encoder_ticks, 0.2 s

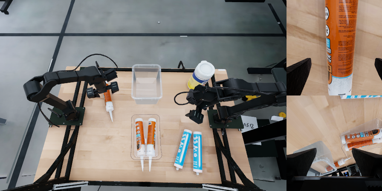R joints 3 65 68 -69 1 25, -4 -217 219, -1 41 -91, -92 36 17, 79. L joints 34 84 54 -59 0 -74, 128 263 77, 0 0 -100, 29 -96 0, 79. Camera -243 14 920, 40 1 -92, 2 -100 0
2077,2783,2819,1263,2062,2330,79,2438,3002,2658,1375,2047,1208,79

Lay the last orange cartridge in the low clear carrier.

2077,2783,2819,1263,2062,2330,80,2441,3033,2602,1460,2052,1205,80
